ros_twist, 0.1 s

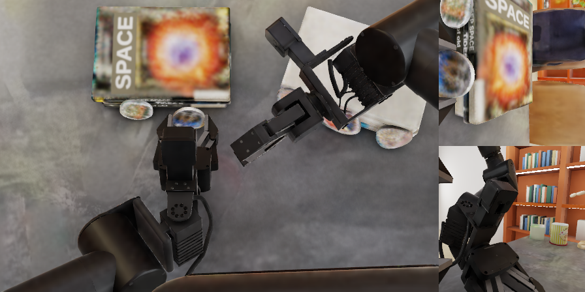R 307 8 173, -52 84 -13, 11 -8 -99, 83. L 390 83 40, 87 -3 -50, -3 -100 0, 53. Camera 154 38 911, 22 -1 -98, -2 -100 0

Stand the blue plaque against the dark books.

right_twist: {linear: {x: -0.004, y: 0.002, z: -0.004}, angular: {x: 0.00, y: 0.00, z: 0.00}}
right_gripper: {position: 0.083}
left_twist: {linear: {x: 0.019, y: 0.008, z: -0.012}, angular: {x: 0.00, y: 0.00, z: 0.00}}
left_gripper: {position: 0.041}
